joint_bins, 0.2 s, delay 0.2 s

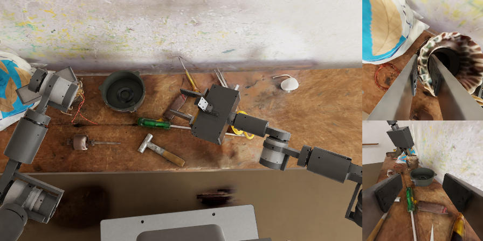R joints 135 -69 9 78 22 2 -151, 496 -37 150, 48 84 -25, 86 -50 -1, 64. L joints -130 -96 120 -66 3 90 -50, 600 348 98, 35 16 -92, 38 -93 -2, 15. Camera 76 0 1195, 33 -3 -94, -10 -100 0

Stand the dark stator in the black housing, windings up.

128 128 128 128 128 128 128 189 124 129 132 127 124 132 126 0
